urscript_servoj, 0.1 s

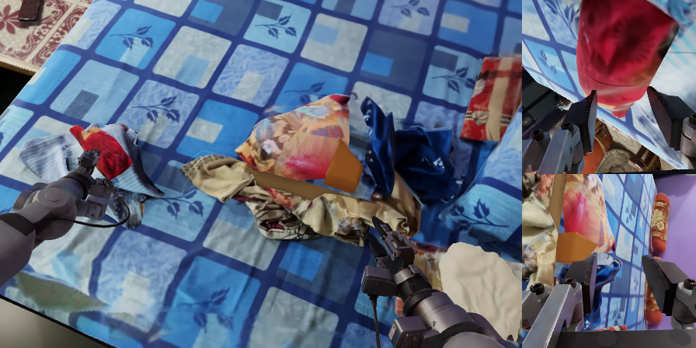R joints -33 44 5 138 -32 -32 -63, 465 -42 319, 73 49 -47, 48 11 87, 41. L joints 44 7 20 -97 12 17 15, 488 645 134, 69 35 -64, -72 20 -67, 42. Camera 147 72 1076, 42 15 -89, 33 -94 0
servoj([-0.5802, 0.7734, 0.0803, 2.4024, -0.5566, -0.5516, -1.1075]) # right
rq_move(151) # right
servoj([0.7645, 0.1259, 0.3466, -1.6934, 0.2011, 0.2882, 0.2655]) # left
rq_move(149) # left

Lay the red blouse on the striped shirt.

rq_move(148) # right
servoj([0.7564, 0.2144, 0.3677, -1.7682, 0.1450, 0.3007, 0.2429]) # left
